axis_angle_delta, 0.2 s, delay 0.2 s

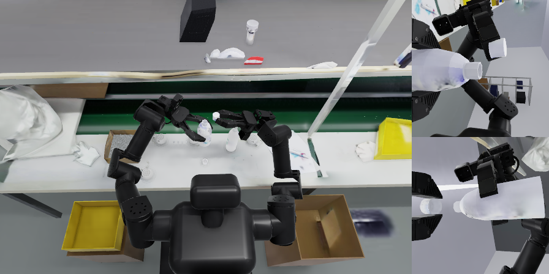R 421 -44 465, -14 91 38, -98 -19 11, 27. L 400 -1 371, -51 -83 -21, -85 52 1, 59. Camera -160 42 1263, 52 -3 -85, -3 -100 2

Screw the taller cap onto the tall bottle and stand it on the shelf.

right position: 0.0 1.0 0.7; rotation: 0.49 -0.68 0.55 5.8; gripper: 0.0
left position: -0.1 -0.3 0.3; rotation: 0.06 -0.36 -0.93 0.4; gripper: 1.8
